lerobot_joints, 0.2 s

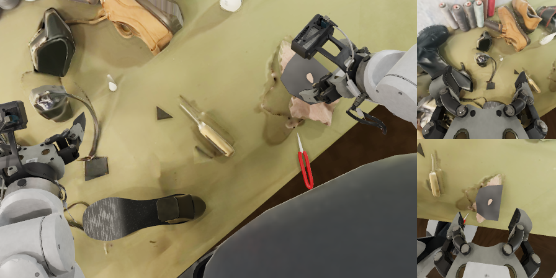R joints -89 -48 83 -121 -50 1 74, 374 -252 126, 42 22 -88, 43 -90 -1, 107. L joints 90 -85 -92 -127 77 -6 -64, 451 229 224, 79 -15 -60, -16 -99 3, 121. Camera 196 47 1037, 16 -7 -99, -39 -92 0
{"right_j1.pos": -88.7, "right_j2.pos": -48.5, "right_j3.pos": 83.1, "right_j4.pos": -121.3, "right_j5.pos": -49.9, "right_j6.pos": 0.7, "right_j7.pos": 74.2, "right_grip.pos": 89, "left_j1.pos": 90.0, "left_j2.pos": -85.0, "left_j3.pos": -92.1, "left_j4.pos": -126.7, "left_j5.pos": 77.3, "left_j6.pos": -6.1, "left_j7.pos": -64.3, "left_grip.pos": 100}

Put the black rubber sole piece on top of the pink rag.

{"right_j1.pos": -91.0, "right_j2.pos": -45.6, "right_j3.pos": 84.7, "right_j4.pos": -123.6, "right_j5.pos": -48.4, "right_j6.pos": 1.8, "right_j7.pos": 71.6, "right_grip.pos": 89, "left_j1.pos": 90.0, "left_j2.pos": -85.0, "left_j3.pos": -92.1, "left_j4.pos": -126.7, "left_j5.pos": 77.3, "left_j6.pos": -6.1, "left_j7.pos": -64.3, "left_grip.pos": 100}
